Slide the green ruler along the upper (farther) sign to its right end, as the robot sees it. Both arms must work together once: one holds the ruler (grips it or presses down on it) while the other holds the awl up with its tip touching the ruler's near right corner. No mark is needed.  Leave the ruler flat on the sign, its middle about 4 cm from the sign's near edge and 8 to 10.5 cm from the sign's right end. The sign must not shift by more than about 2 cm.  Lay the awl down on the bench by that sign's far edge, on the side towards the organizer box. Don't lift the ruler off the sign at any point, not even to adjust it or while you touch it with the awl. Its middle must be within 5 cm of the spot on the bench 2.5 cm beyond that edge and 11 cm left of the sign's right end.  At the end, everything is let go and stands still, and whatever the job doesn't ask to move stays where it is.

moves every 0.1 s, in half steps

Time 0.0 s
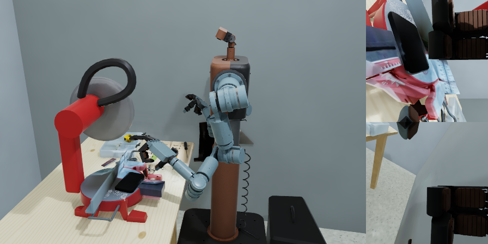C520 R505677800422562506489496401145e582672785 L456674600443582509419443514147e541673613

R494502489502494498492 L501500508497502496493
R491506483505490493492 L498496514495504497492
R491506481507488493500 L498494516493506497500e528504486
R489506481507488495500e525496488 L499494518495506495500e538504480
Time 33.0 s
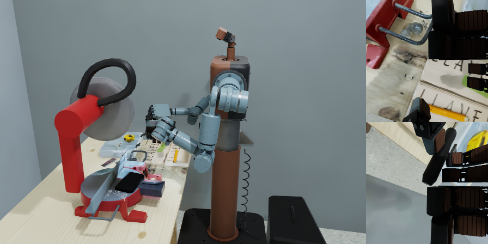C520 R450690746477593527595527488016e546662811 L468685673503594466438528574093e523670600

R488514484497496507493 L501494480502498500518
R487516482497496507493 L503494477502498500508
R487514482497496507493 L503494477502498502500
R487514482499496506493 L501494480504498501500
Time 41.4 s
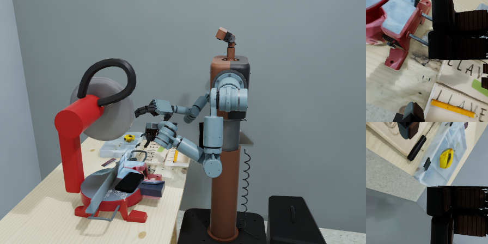C520 R450678738459590514591542495143e542659813 L470680657503597474435521573122e528672586

hold
hold
hold
hold
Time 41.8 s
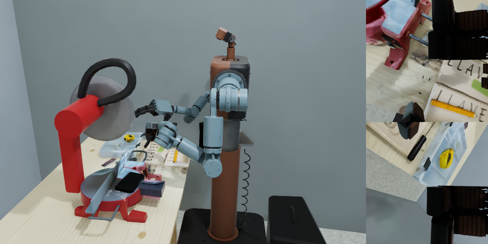C520 R450678738459590514591542495143e542659813 L470680657503597474435521573122e528672586

done
